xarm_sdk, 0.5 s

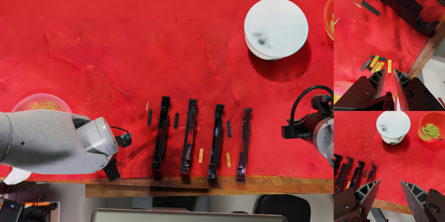R 261 -283 163, 33 5 -94, 15 -99 0, 43. L 174 171 31, 0 0 -100, -88 -48 0, 18. Camera 98 14 1086, 19 1 -98, 4 -100 0
right.set_servo_cartesian([261.1, -282.8, 162.9, 179.9, -19.7, 8.8])
right.set_gripper_position(444)
left.set_servo_cartesian([173.7, 170.8, 31.3, -179.9, 0.2, -61.1])
left.set_gripper_position(185)

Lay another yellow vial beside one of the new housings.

right.set_servo_cartesian([261.0, -282.6, 162.9, 179.8, -19.7, 8.8])
right.set_gripper_position(457)
left.set_servo_cartesian([174.2, 170.6, 13.1, -179.9, 0.2, -61.5])
left.set_gripper_position(186)
